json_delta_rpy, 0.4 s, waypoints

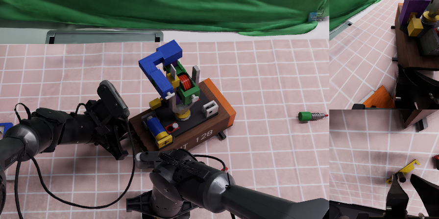R 237 26 26, -2 10 -100, 10 -99 -10, 41. L 420 102 35, 39 -60 -70, -84 -54 0, 7. Camera -1 14 861, 49 1 -87, 3 -100 0

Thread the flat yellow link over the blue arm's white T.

{"right": {"position": {"x": -0.7, "y": 2.6, "z": 0.1}, "rotation": {"roll": 1.4, "pitch": -0.4, "yaw": -0.1}, "grip": 0.40}, "left": {"position": {"x": 0.3, "y": 0.5, "z": 0.0}, "rotation": {"roll": -0.2, "pitch": -0.1, "yaw": -0.3}, "grip": 0.00}}
